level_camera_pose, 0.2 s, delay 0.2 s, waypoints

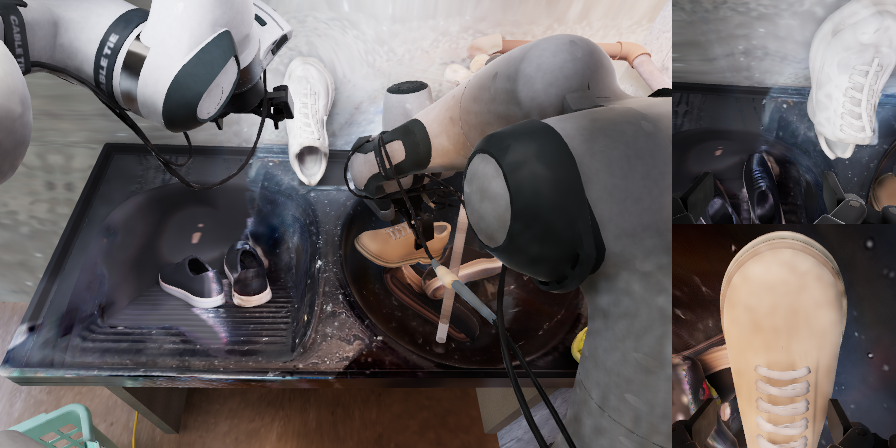R 173 770 559, 13 98 -16, -45 20 87, 89. L -135 475 569, -3 90 43, 100 1 4, 89. Camera 707, 2 79 61, 100 -2 0
R543692390513598484455520587089 L466619392497590543600501504089

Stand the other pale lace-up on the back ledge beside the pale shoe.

R545696392515598486457519588089 L466619392497591542600501505089
